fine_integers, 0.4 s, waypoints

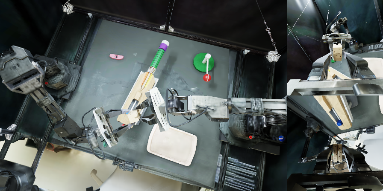R -104 11 254, -20 72 -66, -72 -57 -41, 28. L -126 32 265, 51 -82 26, -71 -57 -41, 42. Camera -204 -40 936, 24 7 -97, 26 -97 0
-10377,1077,25367,-22224,8504,6368,2841,-12627,3206,26531,12535,-11140,20953,4162

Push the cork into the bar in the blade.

-10960,1509,26738,-21956,8240,6643,0,-12619,3205,26609,12528,-11168,20956,4266
